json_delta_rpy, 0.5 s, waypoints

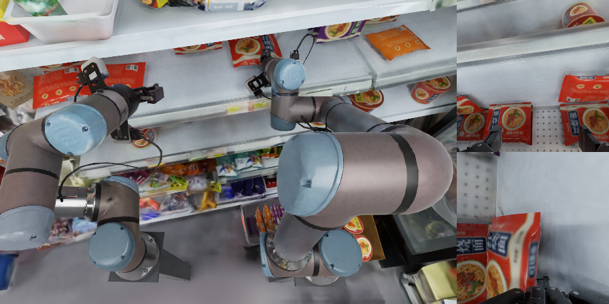R 629 -120 20, 77 16 -61, -60 -12 -79, 0. L 373 230 180, 84 -1 -55, 0 100 -1, 88. Camera -97 -25 678, 48 3 -87, 2 -100 -2

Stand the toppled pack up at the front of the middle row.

{"right": {"position": {"x": 15.2, "y": 1.4, "z": 0.5}, "rotation": {"roll": 0.1, "pitch": -0.1, "yaw": -0.1}, "grip": 0.00}}
